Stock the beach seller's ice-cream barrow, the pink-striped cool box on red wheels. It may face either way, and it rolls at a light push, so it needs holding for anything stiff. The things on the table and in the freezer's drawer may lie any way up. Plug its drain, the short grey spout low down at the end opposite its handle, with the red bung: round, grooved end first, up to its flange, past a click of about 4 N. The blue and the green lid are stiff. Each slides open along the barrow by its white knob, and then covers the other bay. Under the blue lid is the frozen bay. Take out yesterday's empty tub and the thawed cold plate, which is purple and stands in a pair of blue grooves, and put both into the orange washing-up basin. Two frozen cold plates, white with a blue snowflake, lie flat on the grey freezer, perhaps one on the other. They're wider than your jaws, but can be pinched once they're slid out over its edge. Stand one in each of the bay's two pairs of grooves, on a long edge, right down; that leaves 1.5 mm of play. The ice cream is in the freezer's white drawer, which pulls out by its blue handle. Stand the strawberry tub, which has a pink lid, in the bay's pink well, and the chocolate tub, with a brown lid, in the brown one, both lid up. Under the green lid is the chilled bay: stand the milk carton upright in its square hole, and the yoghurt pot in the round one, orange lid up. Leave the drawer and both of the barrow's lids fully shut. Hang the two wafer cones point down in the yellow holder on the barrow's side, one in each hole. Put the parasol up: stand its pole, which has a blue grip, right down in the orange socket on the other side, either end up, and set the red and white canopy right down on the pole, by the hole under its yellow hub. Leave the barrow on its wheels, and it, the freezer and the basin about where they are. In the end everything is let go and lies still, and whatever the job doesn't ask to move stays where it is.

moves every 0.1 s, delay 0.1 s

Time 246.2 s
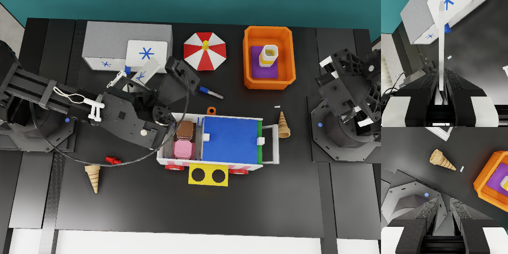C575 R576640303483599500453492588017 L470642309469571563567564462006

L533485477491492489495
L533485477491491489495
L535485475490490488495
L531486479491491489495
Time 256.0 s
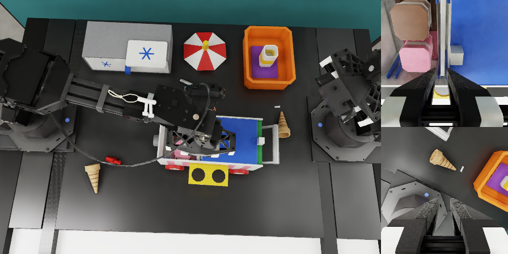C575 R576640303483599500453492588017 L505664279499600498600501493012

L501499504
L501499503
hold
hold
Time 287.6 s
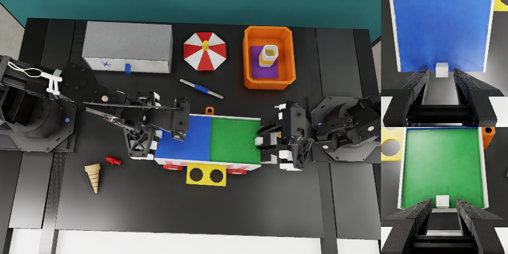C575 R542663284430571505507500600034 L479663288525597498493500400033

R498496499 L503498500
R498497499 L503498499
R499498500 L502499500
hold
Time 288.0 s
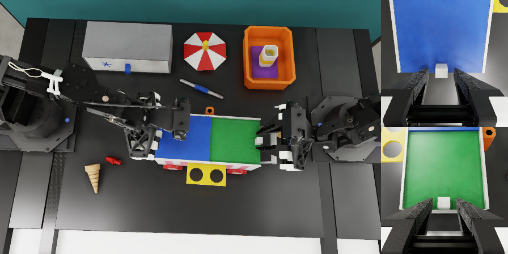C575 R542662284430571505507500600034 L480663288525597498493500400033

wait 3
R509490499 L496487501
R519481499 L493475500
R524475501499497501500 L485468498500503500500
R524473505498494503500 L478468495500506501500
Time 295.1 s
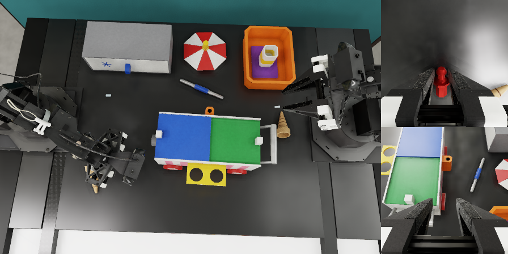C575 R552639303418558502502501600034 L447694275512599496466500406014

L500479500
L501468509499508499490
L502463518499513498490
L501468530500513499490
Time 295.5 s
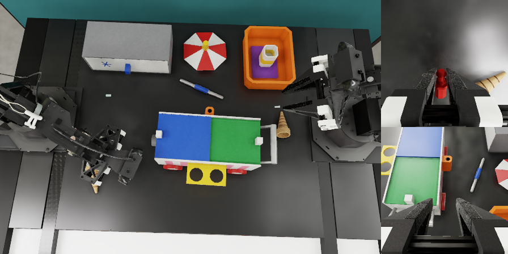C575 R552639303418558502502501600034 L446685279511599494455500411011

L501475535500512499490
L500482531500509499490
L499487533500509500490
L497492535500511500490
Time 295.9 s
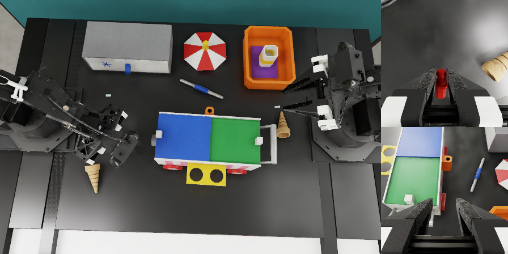C575 R552639303418558502502501600034 L447679289512599493444501417011

L497496530500508501490
L496502527500508501490
L496507523500509501490
L496508520500507501490
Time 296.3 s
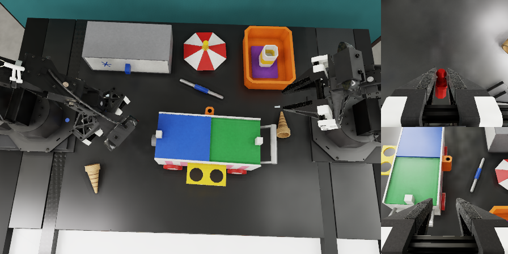C575 R552639303418558502502501600034 L447678300511599492432501426011

L497511513500506501490
L497514507500507502490
L497512503499505502490
L497512501
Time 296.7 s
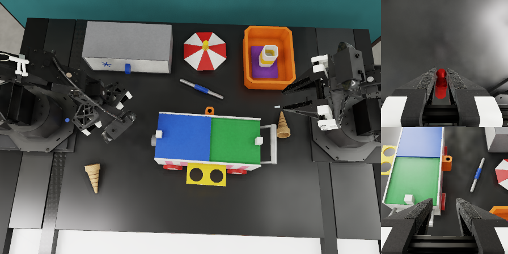C575 R552639303418558502502501600034 L446680303510599491427501431011

L498513500
L498514500
L498513499
L497513499
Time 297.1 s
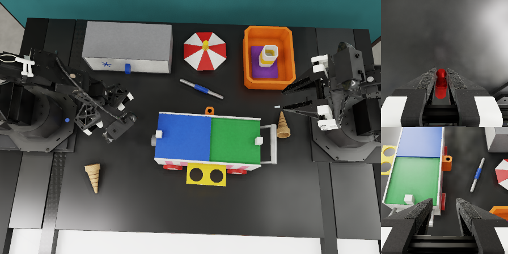C575 R552639303418558502502501600034 L447684303510599490427501432011

L497513499
L497510499
L497507499
L496505499
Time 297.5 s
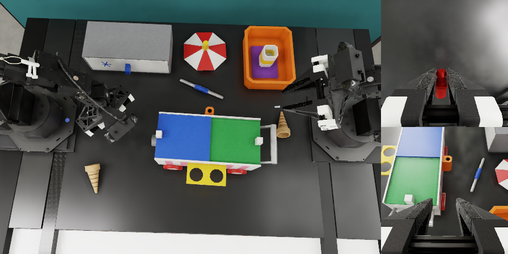C575 R552639303418558502502501600034 L446686303510599490427501432011

L496505499
L497503499
L499502500
hold
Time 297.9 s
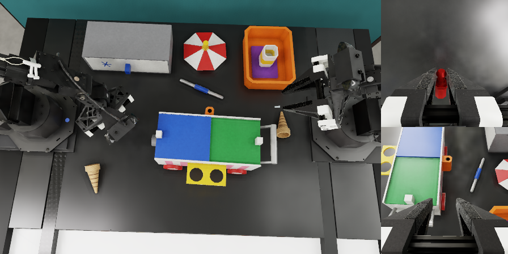C575 R552639303418558502502501600034 L446686303509599490427499432011

hold
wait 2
L499506499501499500490
L499511499501498501490
L499513499
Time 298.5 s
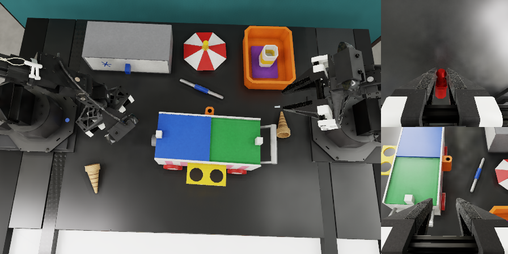C575 R552639303418558502502500600034 L446689303508599491428500431011

L499509498
L499508498
L499508498
L499509498
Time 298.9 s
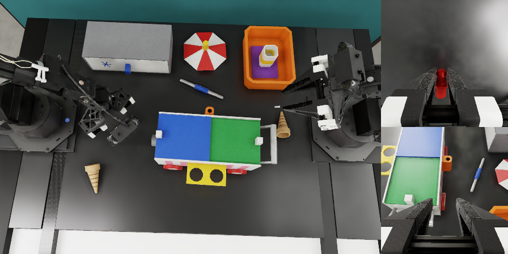C575 R552639303418558502502500600034 L446692304508599491428499430011

L499506498
L500505498
L502506498
L501506498
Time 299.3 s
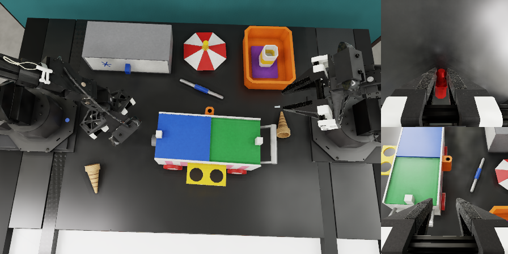C575 R552639303418558502502500600034 L446693303508599491429499430011

L500503498
L499501498
L499501498
hold
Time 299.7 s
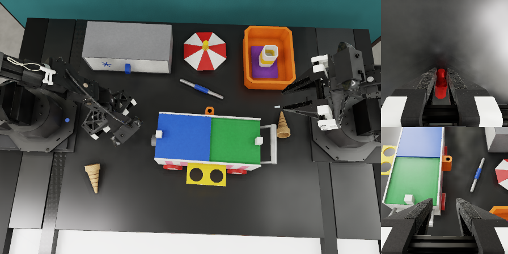C575 R552639303418558502502500600034 L446694303508599491429499430011

hold
hold
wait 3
L500500501500500500516
L500500500500500500516
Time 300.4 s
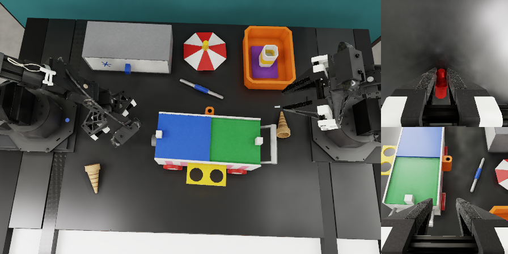C575 R552639303418558502502500600034 L446694303508599491428499430018

L500500500500500500513
hold
hold
hold
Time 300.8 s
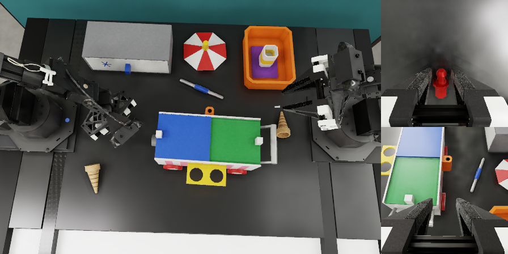C575 R552639303418558502501499600033 L446694303507599491428499430026

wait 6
R501500499505496500495 L499489501
R501500499510493499495 L498479502
R503502496514489498500 L500472503499500498500
R504503494516487497500 L503470504498500496500
R506504490516486498500 L501473508496500494500
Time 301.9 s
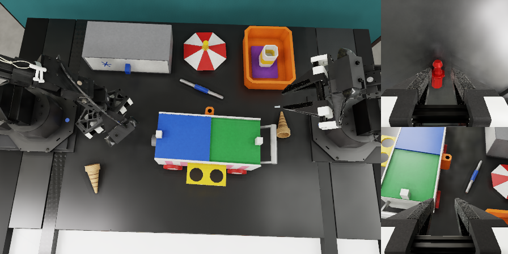C575 R553640303420560501489483598030 L443687303507599489427498432026

R507505488516486498500 L499475511495500492500
R508507486517485498500 L496479514494499490500
R510512485517485497500 L491485514493499490500
R511514484517485497500 L488491515493497491500
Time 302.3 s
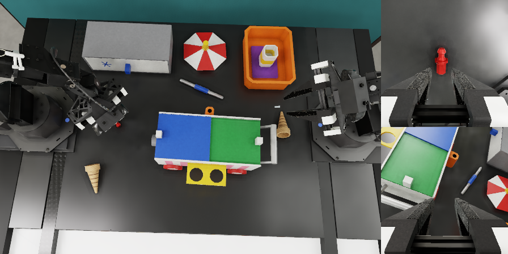C575 R555642298421562500472464589030 L441681308518597482425501434026

R512515484518485497500 L488495515494496493500
R512517484518485496500 L490498512494496494509
R512517484518485496500 L493500509495497495509
R511517484517486497500 L496501505495498497505
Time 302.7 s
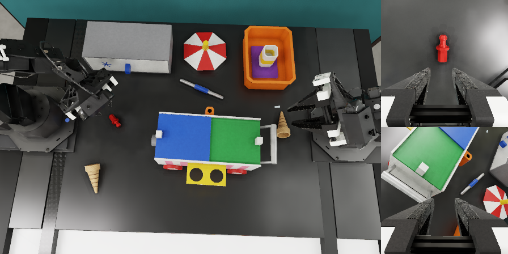C575 R558645294423564499457450575030 L438681311525594477427503432034

R511518484518486497500 L498502503495499499500
R510519485518486497500 L499503501496499499500
R509520486518486496500 L500505501496499500500
R507519488518486497500 L501505500497499500500
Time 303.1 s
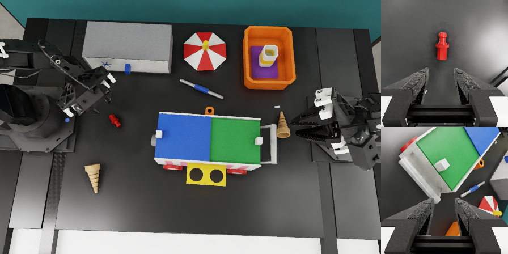C575 R561651287426567499443437553030 L438682312526593473426501433034

R506519488519486497500 L501506499
R504519490519486497500 L502505499
R503518491519486497500 L502505499
R500517495518487497500 L502504498
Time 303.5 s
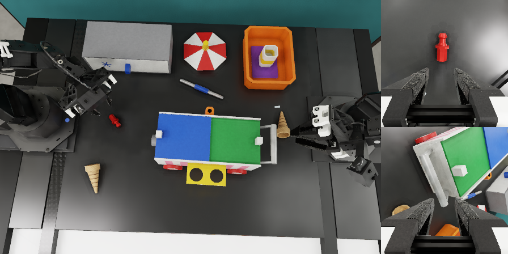C575 R562655284428569501435431531030 L438683312527592473427501432034

R499516496517487497500 L501504498
R497513498514490498500 L501503498
R497511500511492499500 L501502498
R497510501507495499500 L501502499
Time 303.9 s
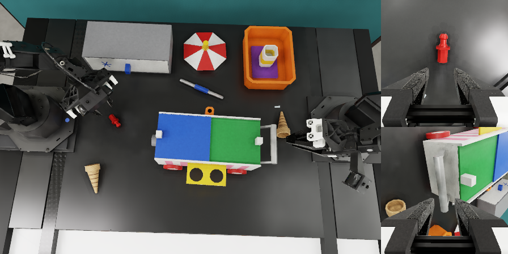C575 R561659283429571503430429510030 L438684312527592473427501432034

R496509502504497499500
R496509503
R496510503502499500500
R497508503
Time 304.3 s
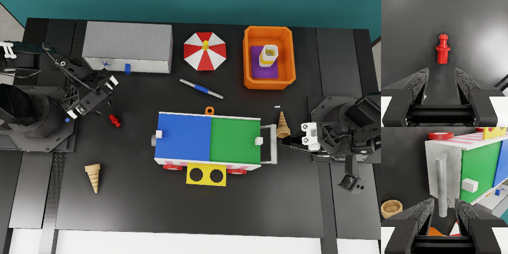C575 R559661282429571503429429505030 L438685311527592472427500431034

R499506503
R501504503
R502504503
R502504502
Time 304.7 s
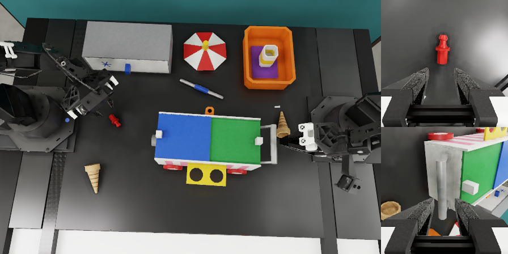C575 R558662283429571503430429505030 L438685311526592472427500431034

R502504502
R501503502
hold
hold
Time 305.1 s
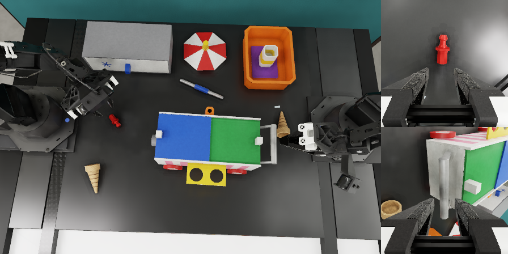C575 R559663283430571504429429504030 L438685311526592472427500431034

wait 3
L500507497500503500500
L501514495500504500500
L501512496500503500500
L501512496
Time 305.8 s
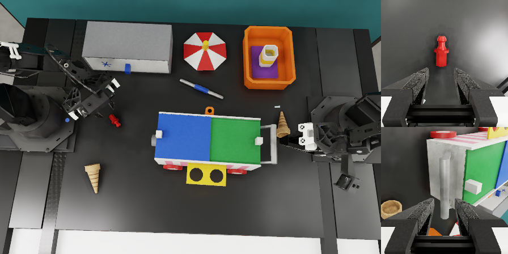C575 R559663283430571504429429504030 L439688310525592471425500434034

L502511496
L502511496
L502510496
L502509497
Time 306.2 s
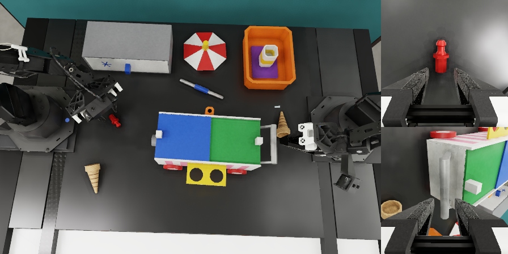C575 R559663283430571504429429504030 L440692309525592471425500434034

L500506498
L501506498
L503506498
L503507498
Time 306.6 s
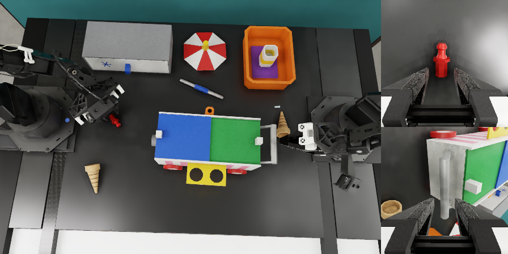C575 R559663283430571504429429504030 L441693309525592471425500434034

L501504498
hold
hold
hold
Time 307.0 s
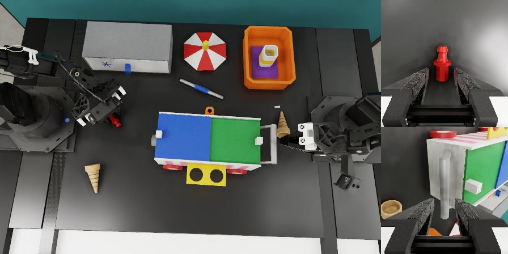C575 R559663283430571504429429504030 L441694308525592471425500434034

L499501499500500500466
L499501499500500500466
L499500500500500500479
L500500500500500500486
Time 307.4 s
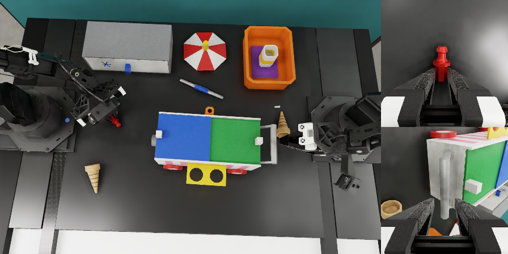C575 R559663283430571504429429504030 L441694308526592471425500434015

L500500500500500500486
L500500500500500500486
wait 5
L500491500500499500490
L500481499499498501490
L502477497498491503490
L507476496497485503490
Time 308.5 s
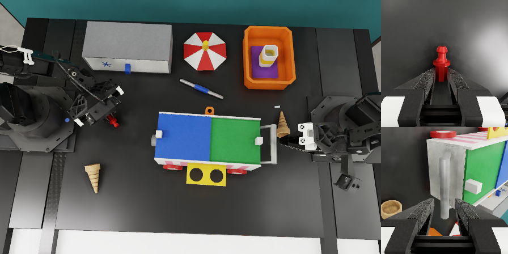C575 R559663283430571504429429504030 L439690307523593470430495429015

L511479491497482504490
L514481486496481504490
L517484480496481504490
L520485478496480504490
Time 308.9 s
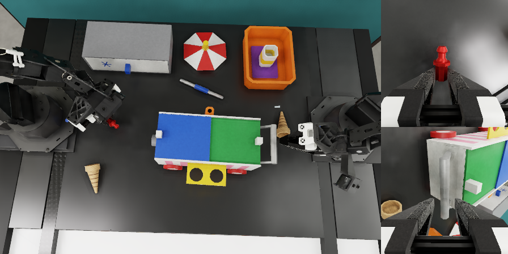C575 R559663283430571504429430504030 L441686302522593471448486416015

L522488477497480504490
L525489477497480504490
L526492479496481504490
L528493481496481504490
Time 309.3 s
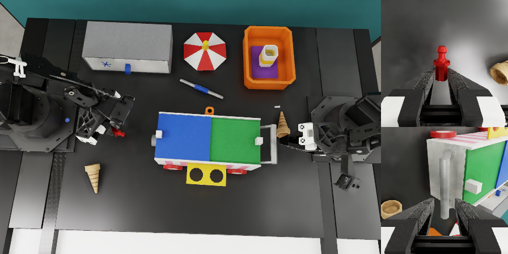C575 R559663283430571504429430504030 L447684293521594473476478406015

L528494487497482503490
L526494491497485502490
L525494495498489501490
L525494498499492500490
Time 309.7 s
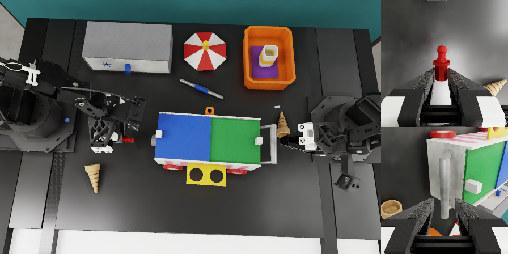C575 R559663283430571504429430504030 L453684289520594474494474404015

L524494499499495498490
L521494499500498497490
L519494500500499497490
L518493500
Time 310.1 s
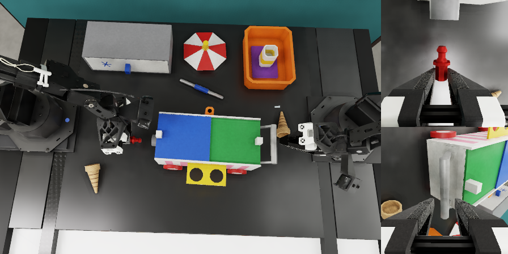C575 R559663283430571504429430504030 L457685289520594474496474403015

L518493500
L518493500
L517494500
L514493500
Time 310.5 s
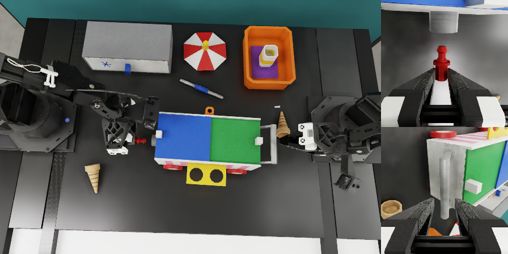C575 R559663283430571504429430504030 L460685289520594474496474404015

L511494500
L509494501
L509494501
L509493501
L509493501
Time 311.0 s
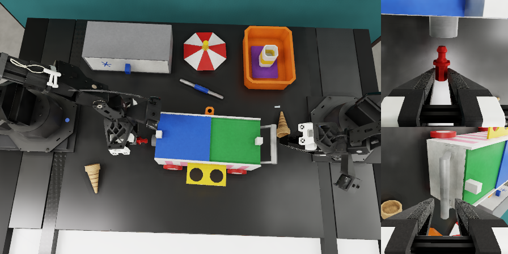C575 R559663283430571504429430504030 L461684289521594474496474404015

L507494501
L505496501
L503497500
L502498500
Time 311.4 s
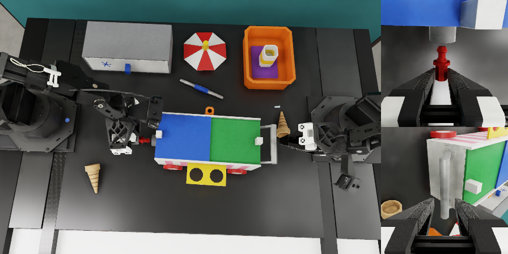C575 R559663283430571504429430504030 L463683289522594474496474403015

hold
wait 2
R495505500
R491508500
R490510501
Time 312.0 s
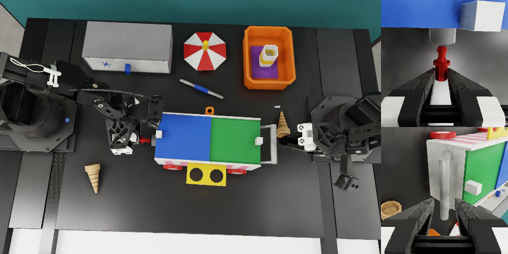C575 R557664283430571504429429504030 L463683289522594474496474403015

R491509501
R493507500
R493507500
R494506501
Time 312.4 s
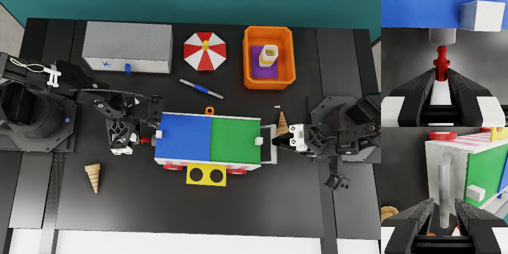C575 R554667283430571504429430504030 L463683289522594474496474403015

R494506501
R494505501
R496504500
R499502501
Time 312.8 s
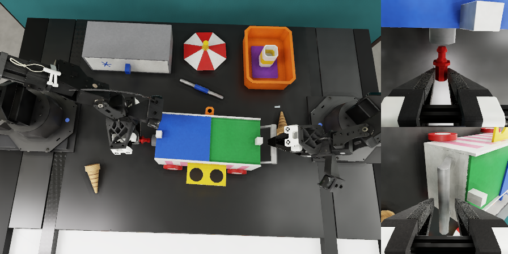C575 R553669283430571504429430504030 L463683289522594474496474403015

R500501500500500500471
R500500501500501500471
R500500501500501500484
R500500500500500500489
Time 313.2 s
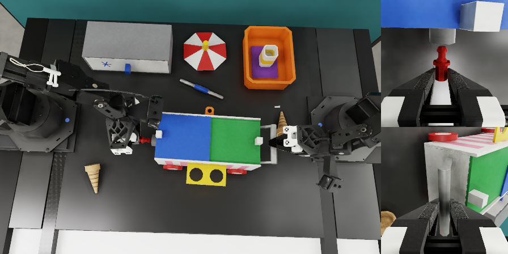C575 R553669283430571504429430504012 L463683289522594474496474403015

R500500500500500500489
R500500500500500500489
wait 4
L503498500
L506497500
L507498500
L507500500
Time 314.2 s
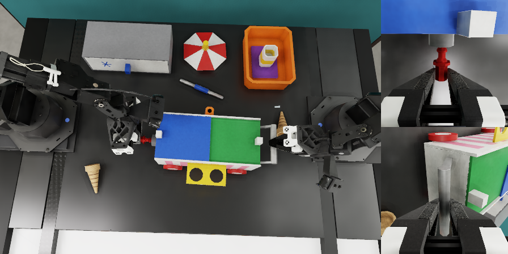C575 R553669283430571504429430504012 L464682289523594474495474403015

L509501500
L511501500
L509500500
L510499500
